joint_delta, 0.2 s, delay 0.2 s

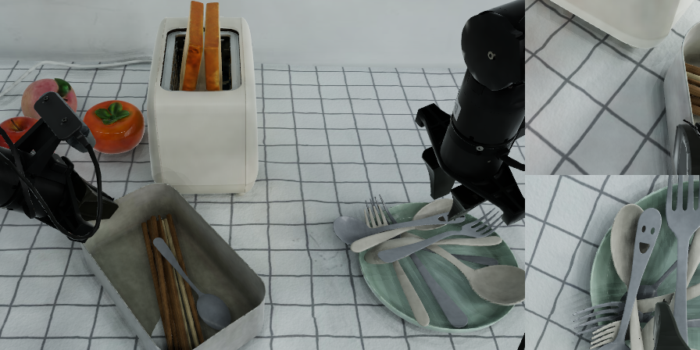R joints 17 115 -93 -8 62 88, 426 -188 99, 19 -7 -98, -89 -43 -14, 25. L joints 4 115 -69 -65 39 104, 452 199 56, 41 -53 -74, -79 -62 1, 2. Camera 12 30 520, 73 -2 -68, -1 -100 2

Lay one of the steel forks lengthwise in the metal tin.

R498567446508554488501 L500500500500500500498
